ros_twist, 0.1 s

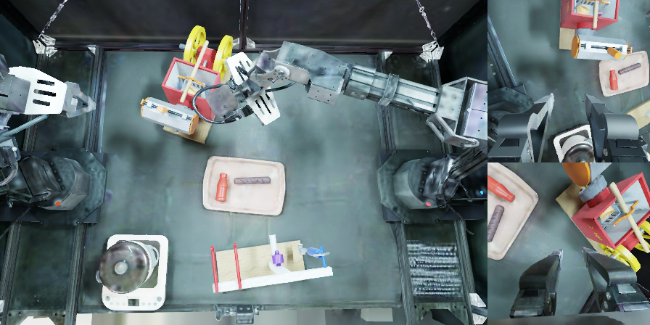R 169 24 190, 5 39 -92, 82 50 26, 27. L 100 301 336, 12 -29 -95, -27 -93 25, 33. Camera -122 33 850, 22 -4 -97, -1 -100 4

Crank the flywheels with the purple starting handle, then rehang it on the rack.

right_twist: {linear: {x: -0.105, y: -0.042, z: -0.031}, angular: {x: -0.13, y: 0.63, z: -0.31}}
right_gripper: {position: 0.027}
left_twist: {linear: {x: 0.000, y: 0.000, z: 0.000}, angular: {x: 0.00, y: 0.00, z: 0.00}}
left_gripper: {position: 0.034}
